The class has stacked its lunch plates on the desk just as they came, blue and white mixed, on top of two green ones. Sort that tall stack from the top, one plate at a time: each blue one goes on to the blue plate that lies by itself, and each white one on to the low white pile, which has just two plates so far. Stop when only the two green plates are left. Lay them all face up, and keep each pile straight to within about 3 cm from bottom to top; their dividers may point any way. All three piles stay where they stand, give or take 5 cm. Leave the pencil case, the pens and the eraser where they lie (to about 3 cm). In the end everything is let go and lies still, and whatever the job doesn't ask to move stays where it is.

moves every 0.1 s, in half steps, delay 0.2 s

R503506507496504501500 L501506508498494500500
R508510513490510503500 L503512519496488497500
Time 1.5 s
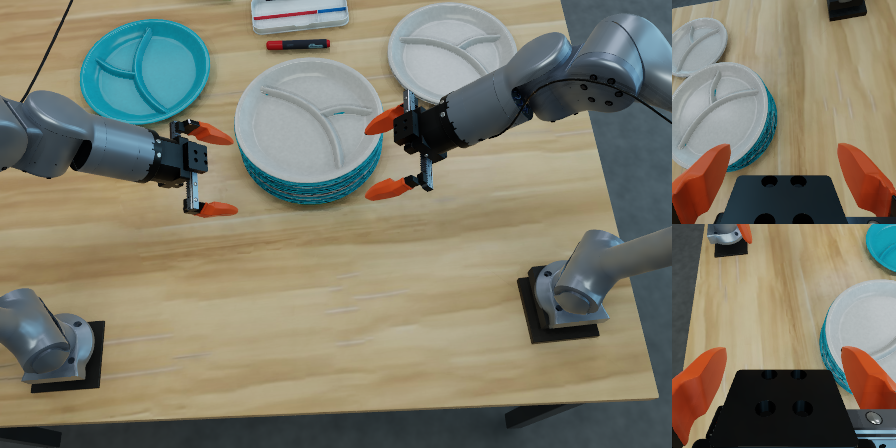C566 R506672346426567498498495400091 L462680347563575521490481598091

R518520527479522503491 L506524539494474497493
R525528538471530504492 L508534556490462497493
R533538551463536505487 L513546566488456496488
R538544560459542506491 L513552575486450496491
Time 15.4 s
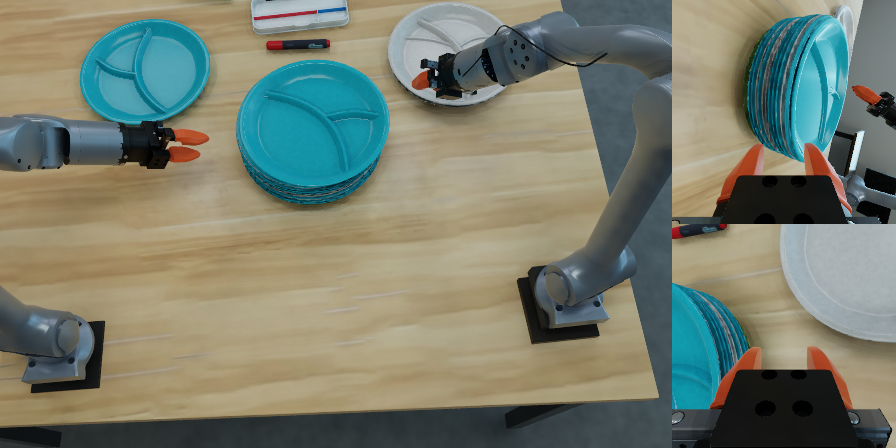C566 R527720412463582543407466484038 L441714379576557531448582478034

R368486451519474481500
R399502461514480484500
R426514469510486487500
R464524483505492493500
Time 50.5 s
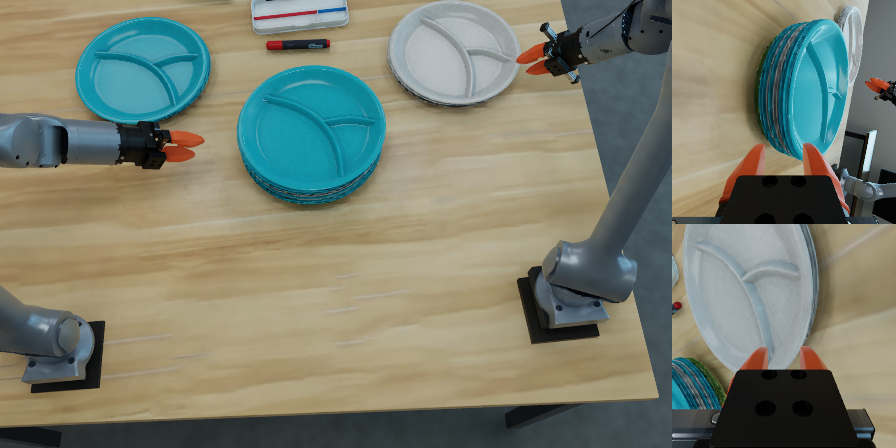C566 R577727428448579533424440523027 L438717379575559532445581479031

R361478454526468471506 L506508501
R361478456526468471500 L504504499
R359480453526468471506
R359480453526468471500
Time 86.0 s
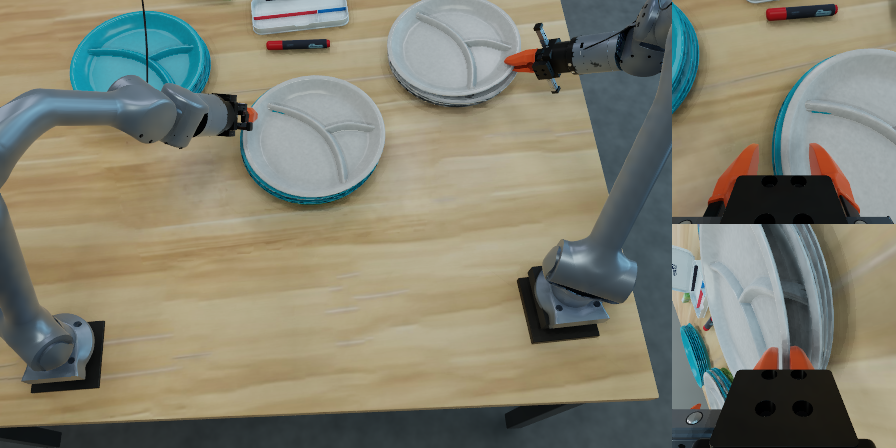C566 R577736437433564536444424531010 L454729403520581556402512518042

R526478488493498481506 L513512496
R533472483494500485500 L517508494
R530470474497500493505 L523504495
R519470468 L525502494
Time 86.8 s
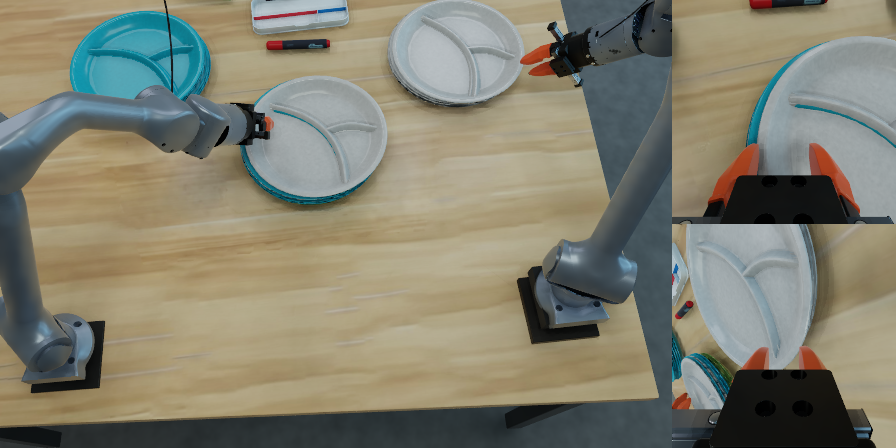C566 R579726425439574529433433532025 L461732402520581556402512518042

R391492415504482513500 L530512488
R392492412502482512500 L528512490
R392492412502482512500 L524510489
R392492412505482511500 L520508489
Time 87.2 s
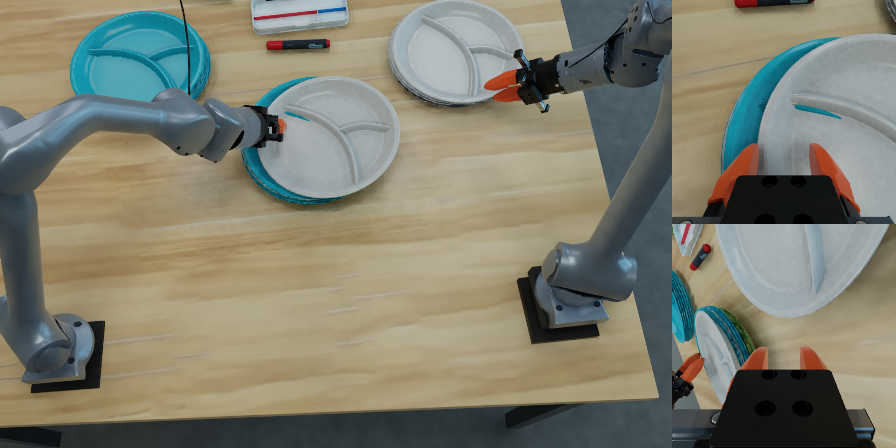C566 R558724408430567524437426522025 L467733401520580556402512518042

R400498421503484510505 L509494491
R407502428503484508505 L499482494
R429510447501488506500 L482470501
R447516462499492504500 L465464507
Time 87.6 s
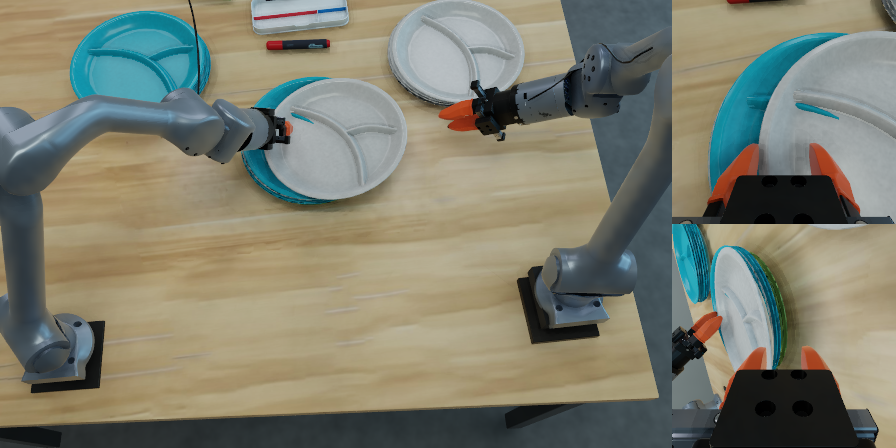C566 R537723393422560518442420513029 L468732400520581555402511518042

R470518482 L442474512
R485518490 L431484514
R496510497 L435492513
R501506496 L448494511
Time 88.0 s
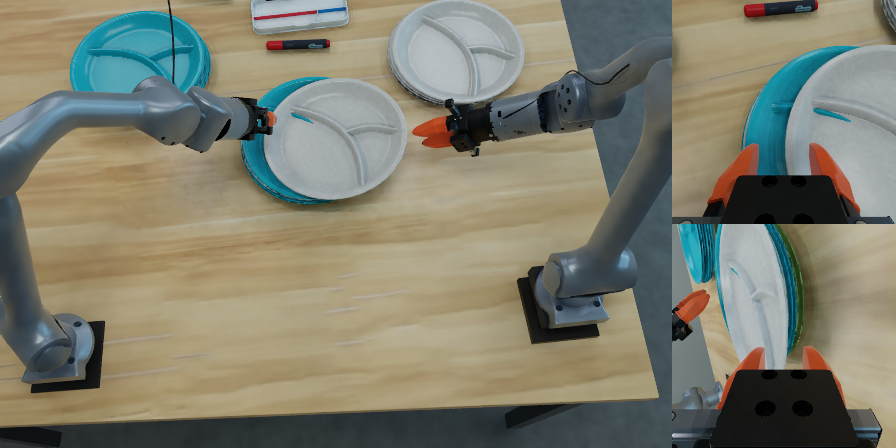C566 R530725389420558516443419510029 L458727402520581555403511519042

R500504498 L473498504
R500504500 L492498501
R500504500
R502504498
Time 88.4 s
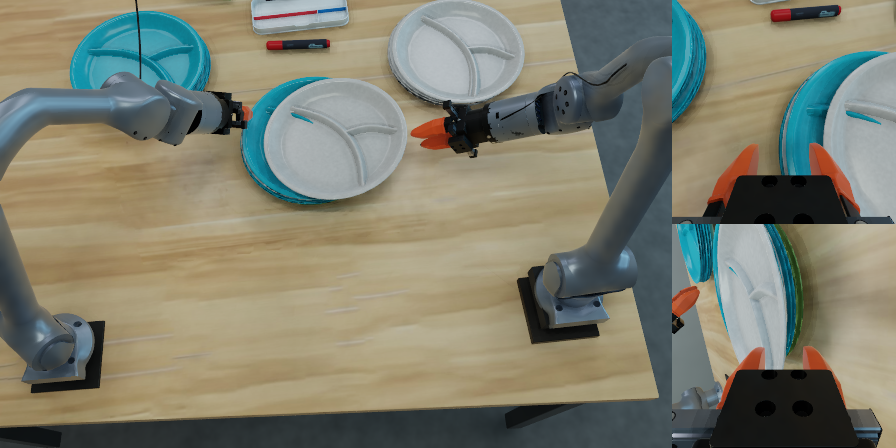C566 R530725389420558516443419511029 L451726403520581555402511518042

hold
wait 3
R488508500
R478516501500498500500
R470520498500496500494
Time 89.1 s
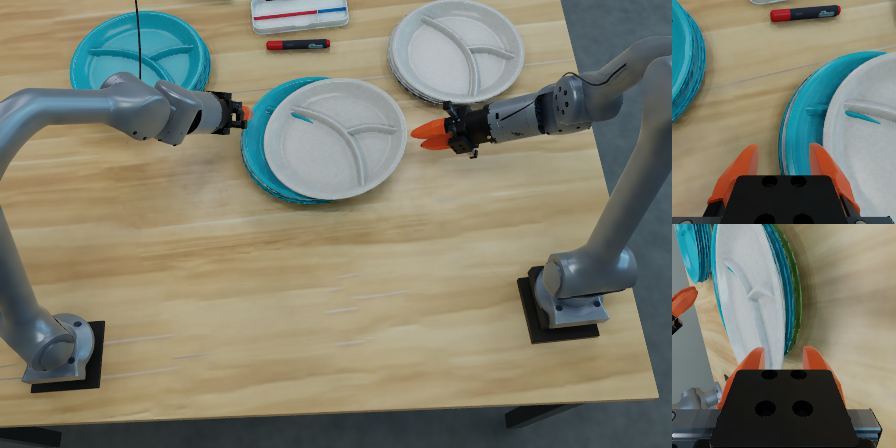C566 R529726389421559516443419511029 L451726403520581555402512518042

R467522501498498500494
R474520500498498500485
R480516499500498500488
R488508498500500500482
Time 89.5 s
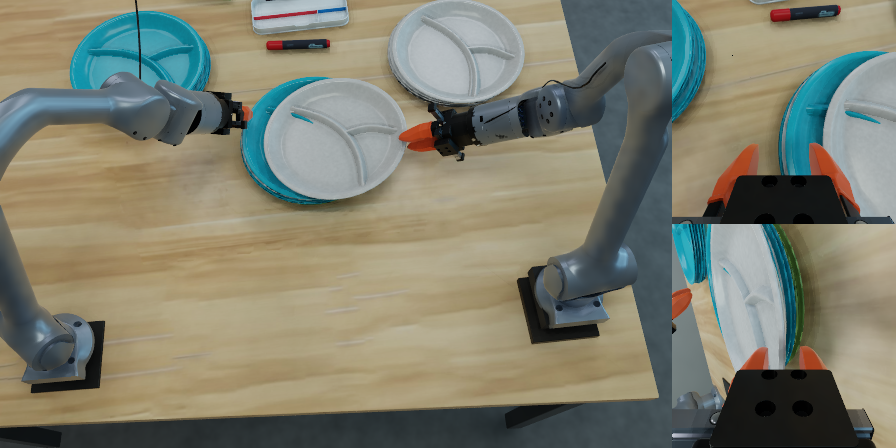C566 R523730390420559515442419511019 L451726403520581555402512518042

R492504497500500500487
hold
hold
hold
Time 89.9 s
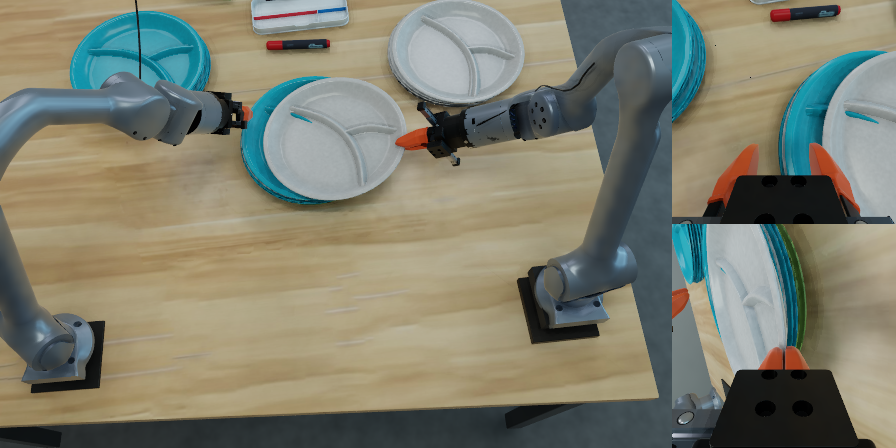C566 R522731390420558515443419510002 L451726403520581555402512519042

hold
R502496498
R502492498
R508480501499500504498
R513468506501500506498
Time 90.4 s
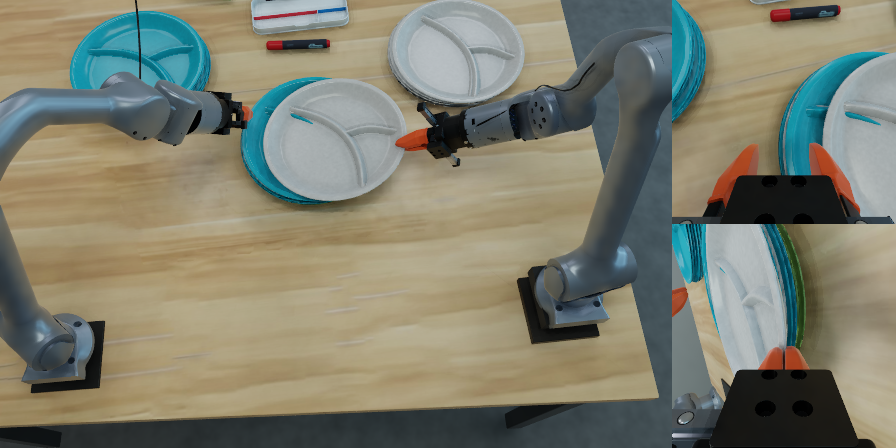C566 R522731389420559514442419511002 L451726403520581555402512519042

R533462523503504507498
R547460535505508507498
R568466560505512505498
R582472575504514503498
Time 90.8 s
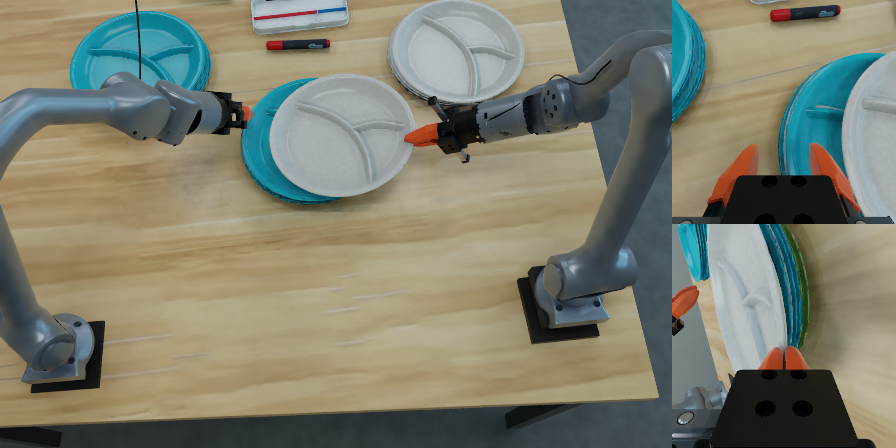C566 R528725391419556515445417513002 L451726403520581555402512518042

R593480586502518500498
R596486589502518500498
R596492591502518500498
R596498589502518500498
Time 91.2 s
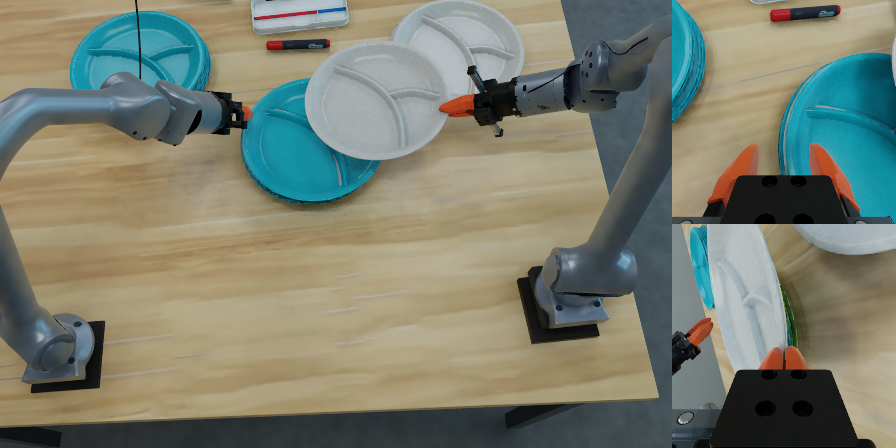C566 R545722406420556523447417517002 L451726403520581555402512519042

R597504585502516500498
R597512585502516500498
R591520580500516500498
R584524575500514500498
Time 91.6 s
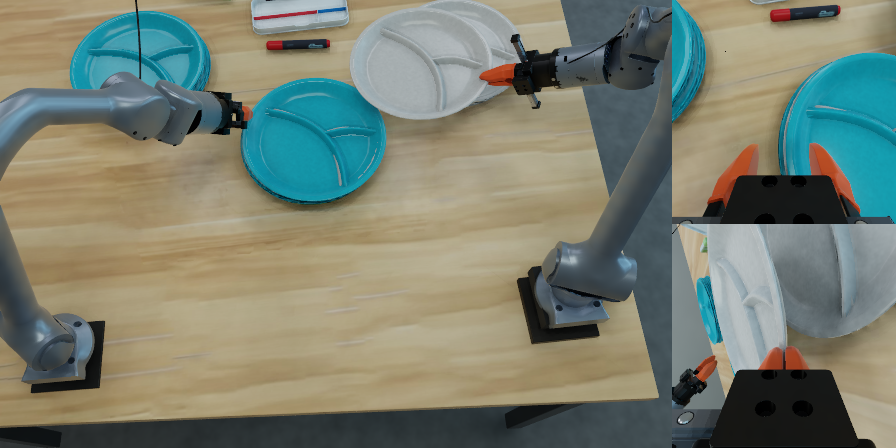C566 R565723423424556532449417523002 L451726403520581555402512519042

R562528558502510500498
R542532543502508500498
R516530527
R500526516
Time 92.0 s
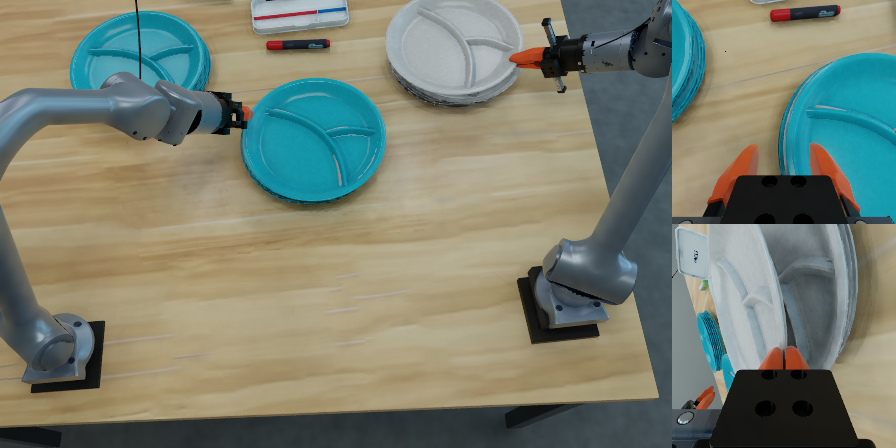C566 R577730435426556538451417527002 L451726403520581555402512519042

R491518509
R489510508
R491500507
R493498505
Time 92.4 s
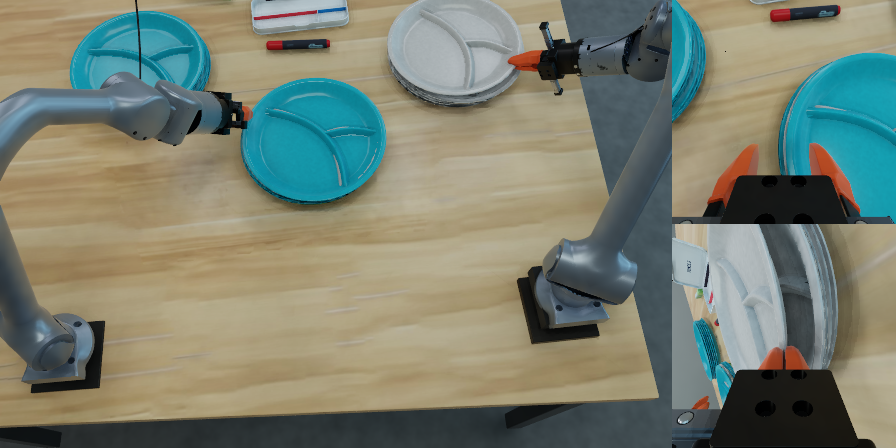C566 R577735437427556538451417527002 L451726403520581555402512519042

R497496504
R499496504
R502496502
R502496502
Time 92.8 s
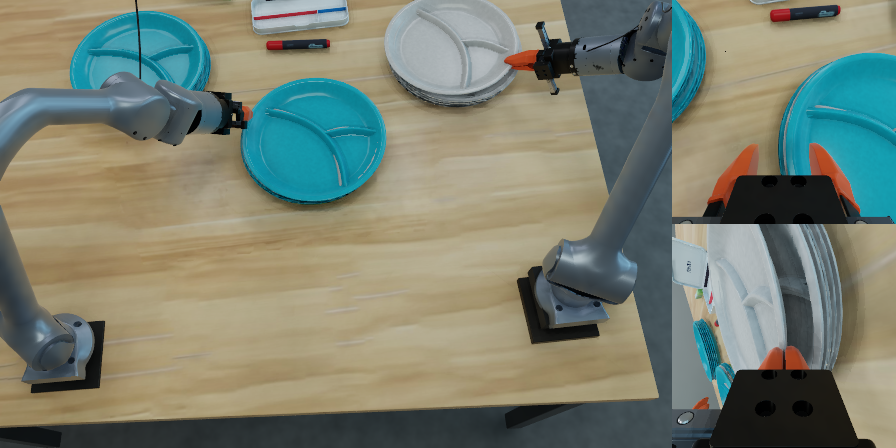C566 R576735437427556538451417527002 L451726403520581555402512519042

R502496502
R501496504
R501496504
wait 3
R500498500499500496514 L497500493497498493500
R500498500497500493506 L494498487494496489500
R500496498494500487505 L481496479489492478500
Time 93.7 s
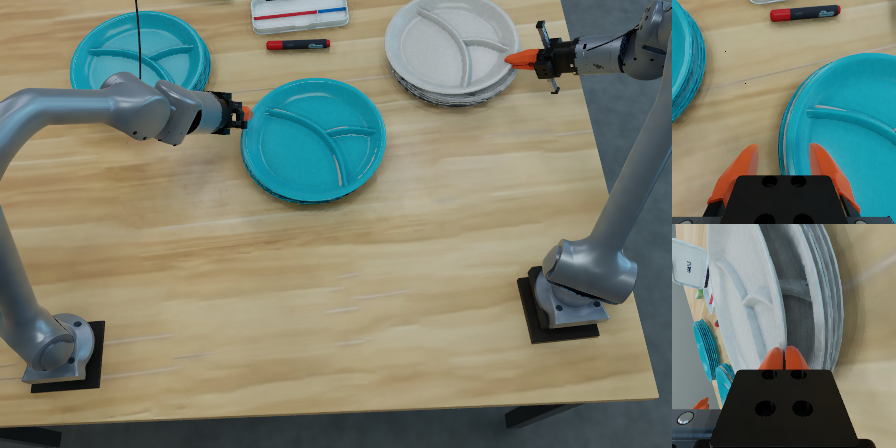C566 R576734438427557538450418527005 L452726402522581554403514518042

R505496497491500478500 L476498468482492469500
R511488495489498476508 L467496463479488463495
R518484490489498476506 L464494458478486458495
R528476488493498481506 L462494454476486456495
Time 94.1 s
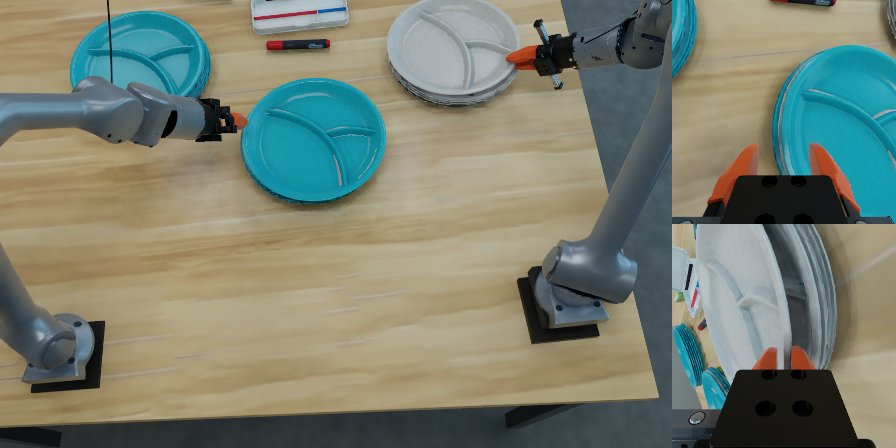C566 R577734436435568534440427533013 L449725395537581545408537510041

R535470483494500487500 L462496454476486456500
R525470479500498488506 L460496456476486456495
R512472473506494489505 L460496456474486456500
R469482465512488486507 L467502463477486462500
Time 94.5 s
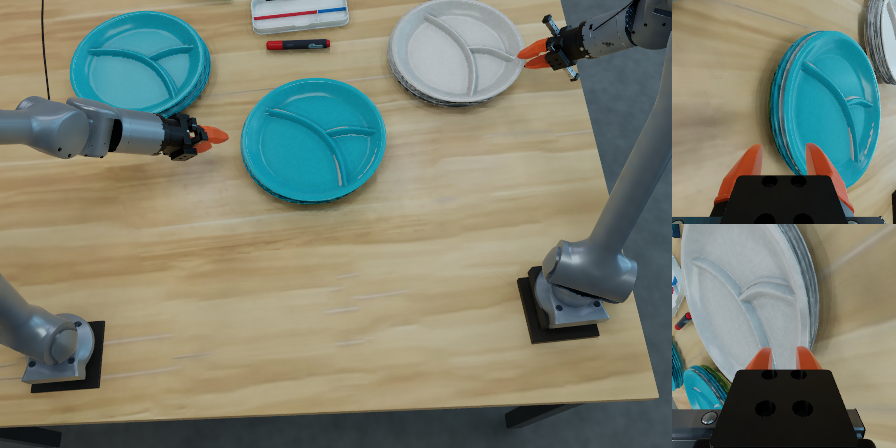C566 R583728433443576530432435534021 L443724384561572535425566494035

R435490462517482480505 L474508470481488467500
R393494456522474475506 L487516480485492478500
R373498455524472471500 L493522491490492486500
R360500451524468471506 L501518496495496493500
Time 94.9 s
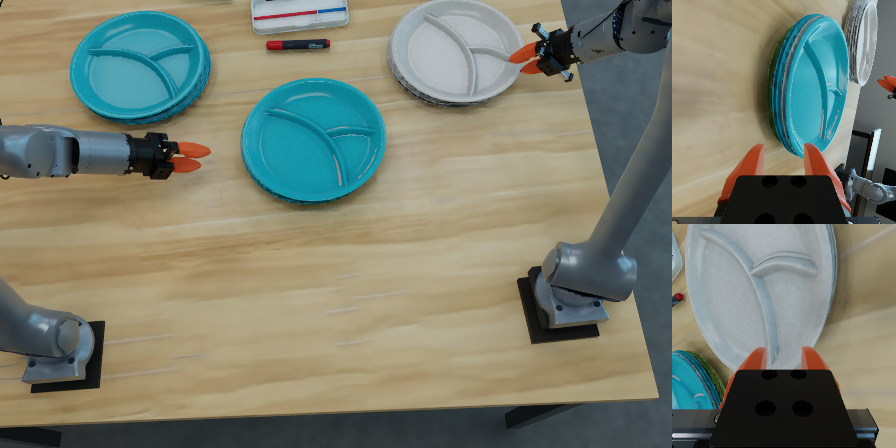C566 R572726427450580534420443517029 L439724378574560530444580479033

R360500451526466471500 L502516500
R362502450526468471506 L502508502
R362502450526468471500 L500504498
R364504450524468471505 L500502500
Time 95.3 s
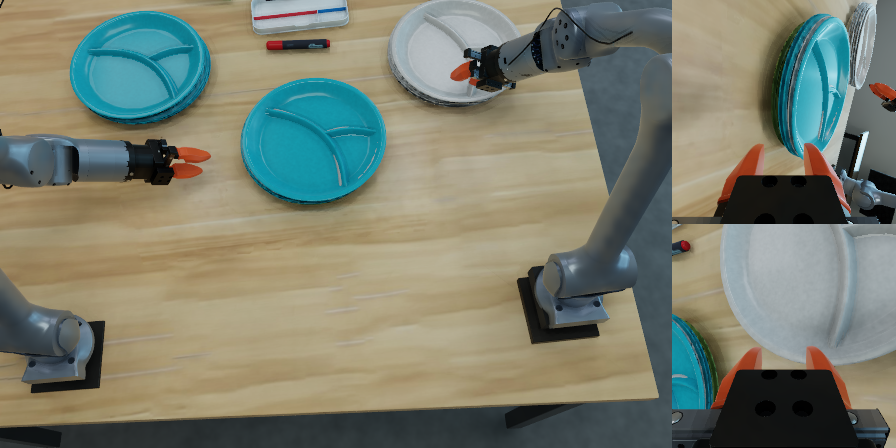C566 R545726419461582541408461490036 L439727378576558530447582476033

R368506451524470473500
R393514460517474478500
R416522468512480484500
R452528481507490491500
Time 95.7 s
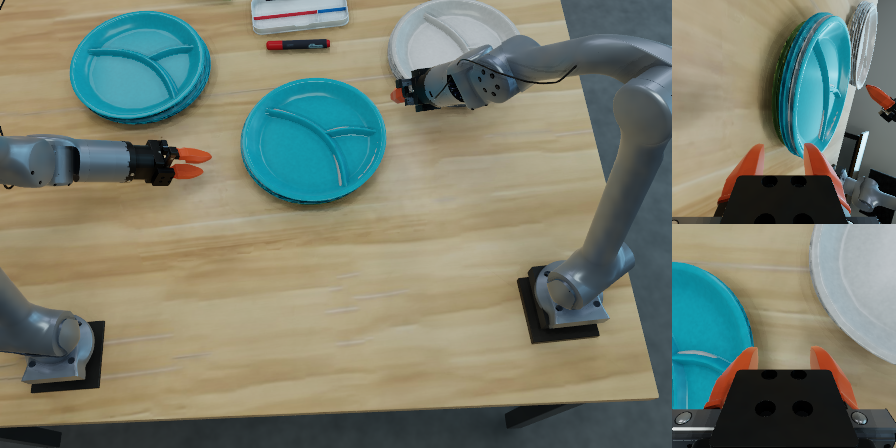C566 R520727410467582548407482467041 L439727378576558530447581476033

R474532486503494496500
R493526493
R501518496
R500516498
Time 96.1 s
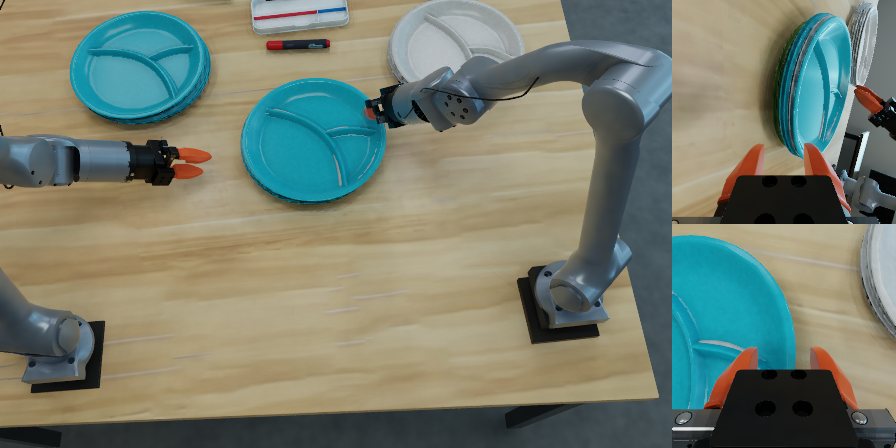C566 R513732408468581549409487461041 L439727378576558530447581476033

R496520497
R493516495
R491510493
R485504492
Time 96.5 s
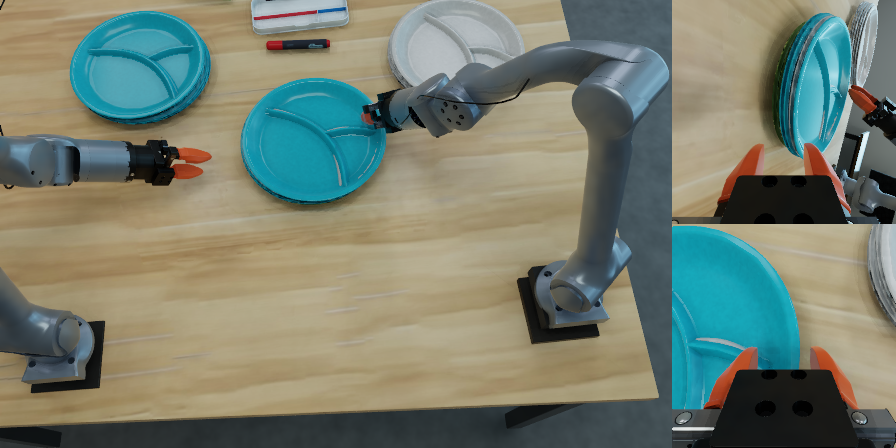C566 R512734407468581549409487462041 L439727378576558530447581476033

R481502491
R477504491
R473504488
R472506486
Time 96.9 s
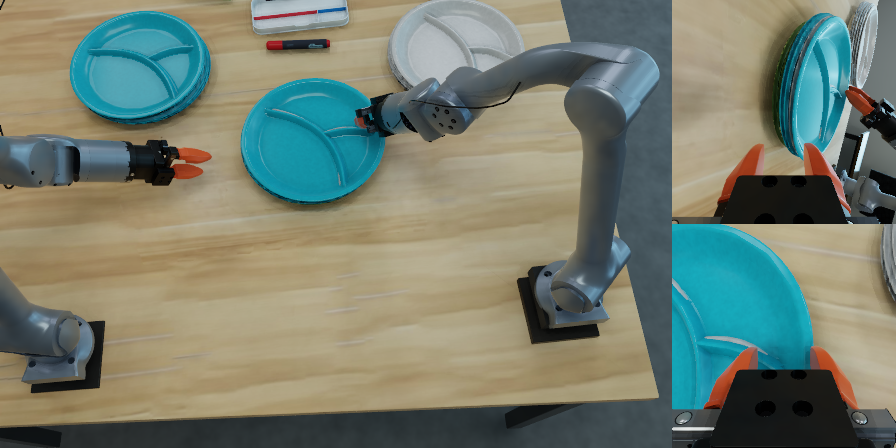C566 R508734406468581549408487462041 L439727378576558530447581476033

R471510488
R475512488
R477512489
R477508489
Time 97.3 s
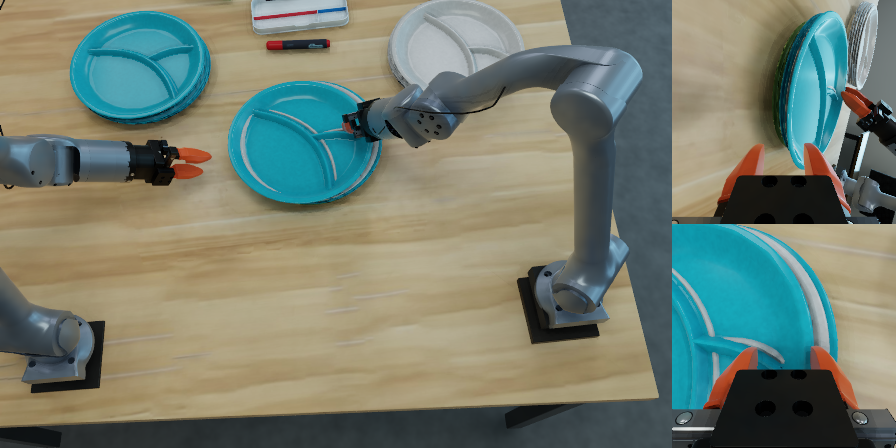C566 R503736404468581549408487462041 L439727378576558530447581476033

R479506489
R483504491
R487502492
R496488497
